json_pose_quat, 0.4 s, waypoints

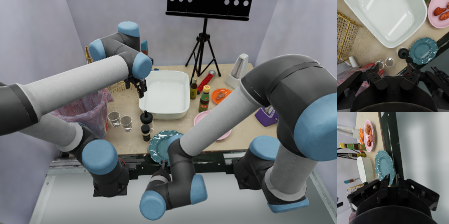R 8 74 65, 72 -14 -68, -67 13 -73, 22. L 310 199 235, -7 6 -100, -72 -69 1, 85. Camera -386 72 867, 67 -3 -75, -5 -100 -1
{"right": {"position": [0.008, 0.074, 0.065], "rotation": [0.253, -0.583, 0.708, -0.307], "gripper": 0.022}, "left": {"position": [0.310, 0.199, 0.235], "rotation": [0.012, -0.919, 0.391, 0.043], "gripper": 0.085}}

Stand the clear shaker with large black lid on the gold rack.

{"right": {"position": [0.008, 0.074, 0.064]}, "left": {"position": [0.276, 0.149, 0.193], "rotation": [0.030, -0.908, 0.412, 0.066]}}
